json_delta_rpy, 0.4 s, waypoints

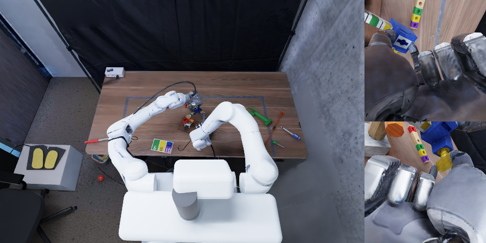R 557 -72 104, 96 29 5, -8 9 99, 30, tips -52 -146 239, -50 -187 240, -25 -147 137, -3 -149 133, 15 -155 126. L 584 -18 140, 20 20 -96, 74 -67 2, 25, tips -71 149 226, -72 185 227, -35 153 129, -16 156 127, 5 164 120. Camera -160 41 1321, 48 2 -88, -1 -100 -2

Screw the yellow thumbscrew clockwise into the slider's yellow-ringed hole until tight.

{"right": {"position": {"x": 0.7, "y": 3.2, "z": -0.8}, "rotation": {"roll": 2.2, "pitch": 2.6, "yaw": 0.1}, "grip": 0.00, "thumb": {"thumb_x": -0.1, "thumb_y": 0.2, "thumb_z": 0.1}, "index": {"index_x": 0.1, "index_y": 0.2, "index_z": 0.0}}, "left": {"position": {"x": -3.6, "y": -4.4, "z": -1.0}, "rotation": {"roll": 0.3, "pitch": 0.1, "yaw": -0.9}, "grip": 0.00, "thumb": {"thumb_x": 0.0, "thumb_y": -0.1, "thumb_z": 0.1}, "index": {"index_x": 0.1, "index_y": -0.1, "index_z": 0.0}, "ring": {"ring_x": 0.1, "ring_y": -0.1, "ring_z": 0.2}}}
